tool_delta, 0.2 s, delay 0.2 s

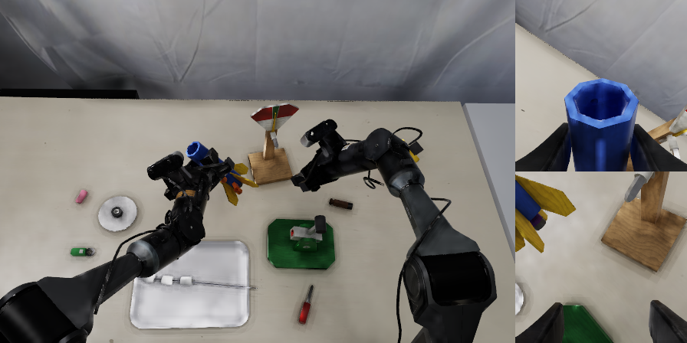R 140 759 417, -52 83 23, 67 22 71, 58. L -81 726 428, 10 38 92, 80 -57 15, 39. Camera 926, 4 88 48, 100 -4 0

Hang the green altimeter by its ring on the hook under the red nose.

R496538494495505542501 L483496512511510539461
